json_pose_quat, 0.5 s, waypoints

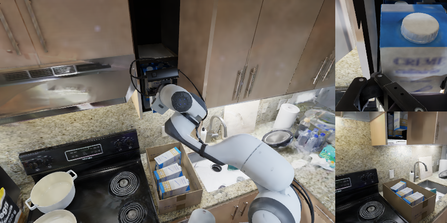R 565 57 766, 94 13 -32, 14 -99 0, 67. Camera -253 157 1198, 81 -15 -57, -18 -98 -1
{"arm": {"position": [0.565, 0.057, 0.766], "rotation": [0.039, -0.811, -0.057, -0.581], "gripper": 0.067}}

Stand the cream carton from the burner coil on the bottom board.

{"arm": {"position": [0.650, 0.066, 0.770], "rotation": [0.038, -0.811, -0.054, -0.581], "gripper": 0.027}}
